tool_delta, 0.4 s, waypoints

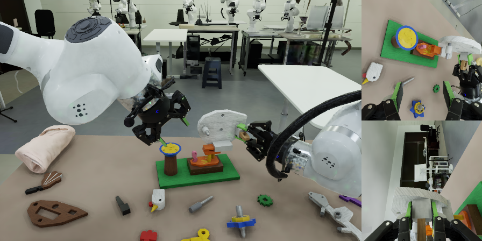R 197 397 705, -66 -1 75, 0 100 1, 32. L -17 318 562, 35 79 51, 75 -56 35, 70. Camera 541, 0 45 89, 100 0 0

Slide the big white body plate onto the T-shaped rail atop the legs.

R481500511500500500468 L500500500500500500499
